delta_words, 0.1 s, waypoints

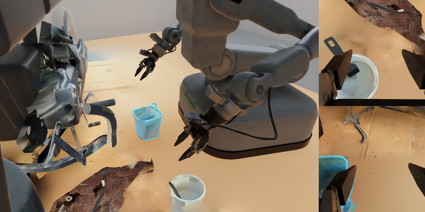R -116 530 1253, -61 71 -36, -46 5 89, 75. L 63 529 626, -65 76 -5, -15 -6 99, 69. Camera 800, 0 49 87, 100 0 0

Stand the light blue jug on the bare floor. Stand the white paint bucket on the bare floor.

R right 9 down 16 near 13 tipaway 0 close 7 L right 13 down 15 near 13 tipleft 1 close 7
